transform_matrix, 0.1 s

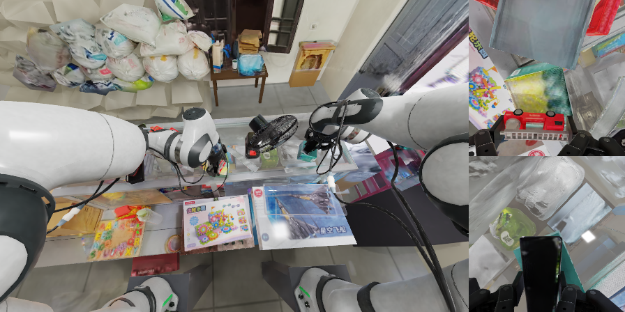R 587 -411 77, 10 11 -99, -68 -72 -15, 46. L 489 49 75, -3 -15 -99, 91 -42 3, 76. Camera 152 -1 767, 50 -2 -87, -5 -100 0
right matrix: 0.725 -0.681 0.099 0.587 -0.688 -0.717 0.110 -0.411 -0.004 -0.148 -0.989 0.077; gripper: 0.046
left matrix: 0.416 0.909 -0.034 0.489 0.898 -0.416 -0.145 0.049 -0.146 0.030 -0.989 0.075; gripper: 0.076

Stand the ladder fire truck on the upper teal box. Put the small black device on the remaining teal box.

right matrix: 0.722 -0.685 0.092 0.585 -0.692 -0.716 0.096 -0.414 0.001 -0.133 -0.991 0.079; gripper: 0.006
left matrix: 0.423 0.905 -0.040 0.495 0.892 -0.424 -0.153 0.040 -0.156 0.029 -0.987 0.072; gripper: 0.036
